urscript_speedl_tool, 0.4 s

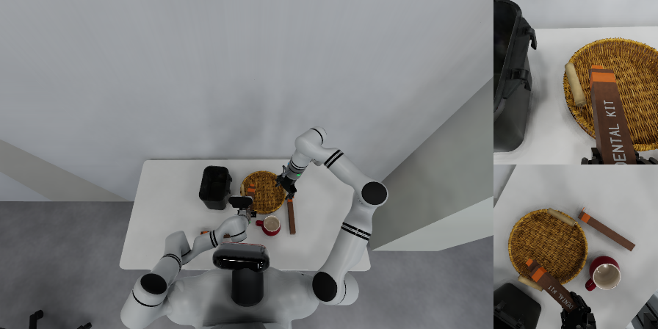R 123 908 387, -15 99 -7, 55 2 -83, 57. L -17 1162 389, 10 87 48, 99 -5 -12, 35. Camera 1269, -2 87 49, 100 2 0

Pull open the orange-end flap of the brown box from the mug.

speedl(in_tool([0.000, 0.000, 0.000, 0.00, 0.00, 0.00]), a=5) # right
rq_move(20) # right
speedl(in_tool([0.012, 0.038, 0.028, 0.12, -0.35, -0.23]), a=5) # left
rq_move(156) # left
